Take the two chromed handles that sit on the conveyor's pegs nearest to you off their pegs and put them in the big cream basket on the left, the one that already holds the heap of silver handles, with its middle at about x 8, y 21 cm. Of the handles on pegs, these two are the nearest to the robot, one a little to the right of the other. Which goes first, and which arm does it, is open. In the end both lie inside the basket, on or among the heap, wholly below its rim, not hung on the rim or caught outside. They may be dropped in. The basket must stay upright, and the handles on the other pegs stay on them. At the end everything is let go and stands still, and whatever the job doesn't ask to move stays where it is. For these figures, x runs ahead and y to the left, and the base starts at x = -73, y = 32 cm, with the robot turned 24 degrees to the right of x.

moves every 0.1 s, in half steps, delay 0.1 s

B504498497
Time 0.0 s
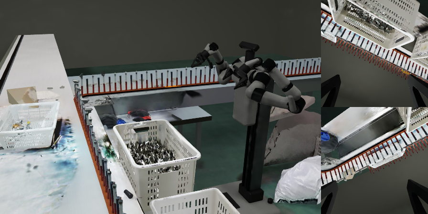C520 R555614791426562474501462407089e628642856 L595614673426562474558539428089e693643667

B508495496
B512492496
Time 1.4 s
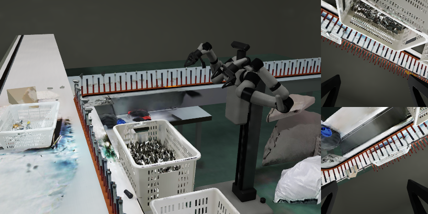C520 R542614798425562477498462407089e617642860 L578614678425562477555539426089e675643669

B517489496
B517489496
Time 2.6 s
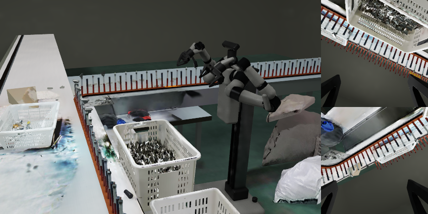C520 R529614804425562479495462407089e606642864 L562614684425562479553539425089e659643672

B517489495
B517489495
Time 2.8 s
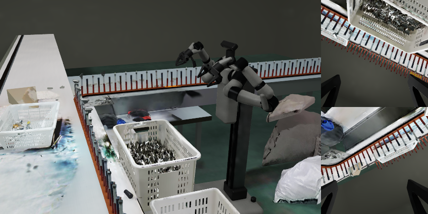C520 R526614806425562479495462407089e603642866 L558614685425562479553539424089e655643673

B516489495
B516489496
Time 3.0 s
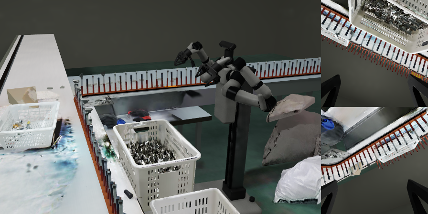C520 R524614807424562480494462408089e602642866 L555614686424562479552539424089e652643673

B516489496
B517489496
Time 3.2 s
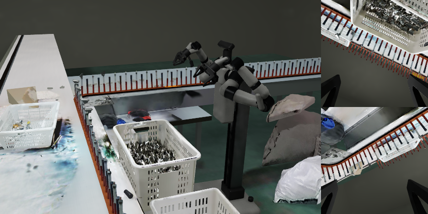C520 R522614808424562480494462408089e600642867 L553614687424562480552539424089e650643674

B517489496
B517489496
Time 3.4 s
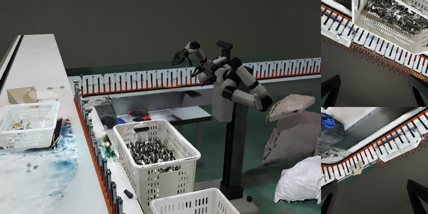C520 R520614809424562480493462408089e598642868 L550614688424562480552539424089e648643675

B517489495
B517489495
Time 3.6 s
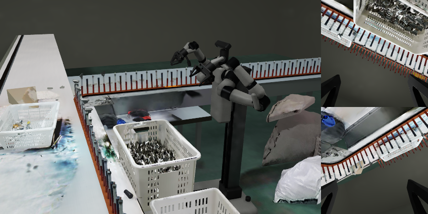C520 R517614810424562481493462408089e596642869 L547614690424562480551539423089e644643675

B517489496
B517489496
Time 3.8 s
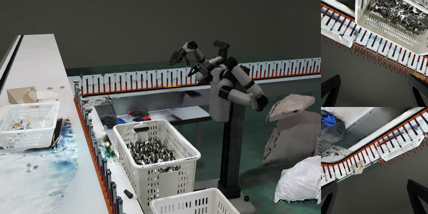C520 R515614812424562481492462408089e594642870 L544614691424562481551539423089e641643676

B517489496
B516489495
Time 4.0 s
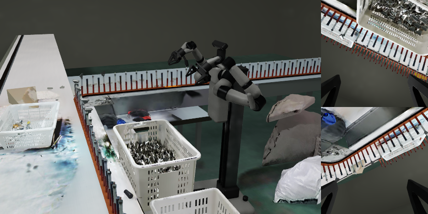C520 R513614813424562481492462408089e592642870 L542614692424562481551539423089e639643676

B516489495
B516489495
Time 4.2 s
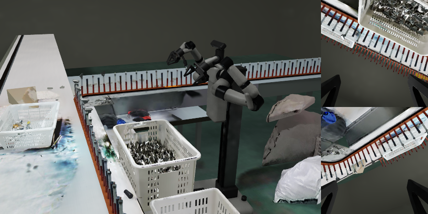C520 R511614814424562482492462408089e590642871 L539614693424562481550539423089e636643677

B517489496
B517489496
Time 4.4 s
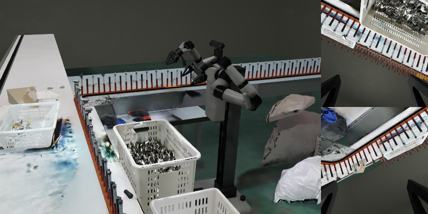C520 R509614815424562482491462408089e589642872 L537614694424562482550539422089e633643678

B517489496
B517489496
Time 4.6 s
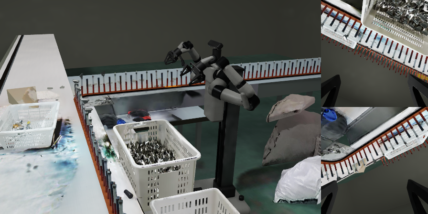C520 R507614816424562482491462408089e587642873 L534614695424562482550539422089e631643678

B517489495
B517489495
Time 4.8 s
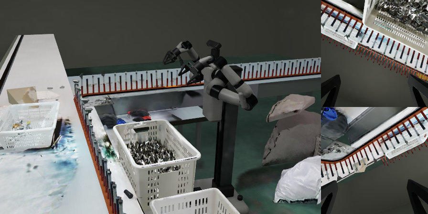C520 R504614818424562483490462408089e584642874 L530614696424562483549539422089e627643679

B517489496
B517489496
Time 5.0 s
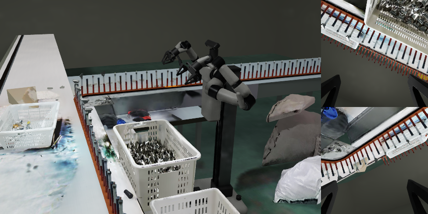C520 R502614819424562483490462408089e582642875 L528614698424562483549539422089e624643680

B517489496
B516489496
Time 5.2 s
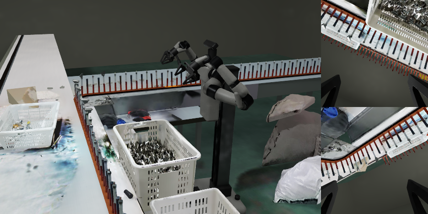C520 R500614820424562483489462408089e581642876 L526614698423562483548539421089e622643681

B516488495
B516488495
